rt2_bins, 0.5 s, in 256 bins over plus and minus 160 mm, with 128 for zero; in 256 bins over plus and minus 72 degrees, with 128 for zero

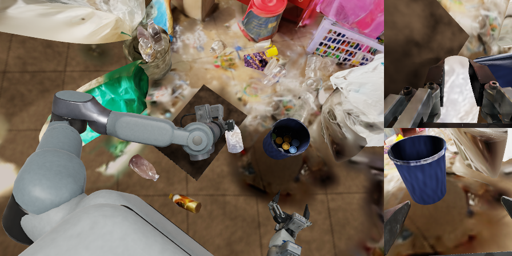R 377 -264 218, 89 13 -44, 14 -99 0, 101. L 476 69 220, 60 -12 -79, 50 -72 49, 25. Camera 141 6 1193, 23 17 -96, 59 -81 0

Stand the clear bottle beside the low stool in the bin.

0 128 128 128 128 128 128 0 145 225 170 139 104 154 255
